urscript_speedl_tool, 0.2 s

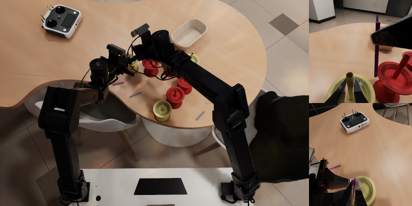R -92 728 573, -71 42 56, 69 24 68, 3. L -126 797 582, 52 24 82, 85 -3 -52, 9. Camera 902, -1 91 41, 100 1 0

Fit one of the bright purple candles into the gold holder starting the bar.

speedl(in_tool([0.012, -0.008, 0.028, 0.07, 0.14, -0.42]), a=5) # right
rq_move(255) # right
speedl(in_tool([0.000, 0.000, 0.000, 0.00, 0.00, 0.00]), a=5) # left
rq_move(255) # left
